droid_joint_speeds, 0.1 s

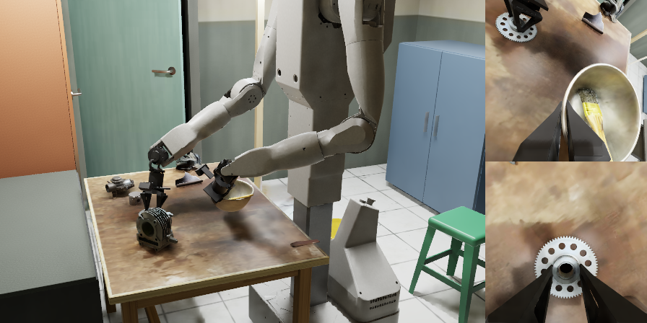R joints -19 -7 10 44 36 -21 44, 612 -185 19, 26 30 -92, 77 -64 0, 42. L joints 5 20 -36 -78 -2 31 50, 421 -14 103, -1 -68 -73, -88 -35 34, 7. Torso joints -107. Base. Camera 1048 1622 883, -39 -86 -34, -91 41 0

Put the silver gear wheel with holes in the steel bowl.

[0.00, 0.00, 0.00, 0.00, 0.00, 0.00, 0.00, 1.00, -0.03, -0.16, -0.08, 0.00, -0.06, 0.07, -0.14, 1.00, 0.000, 0.000, 0.000, 0.00]
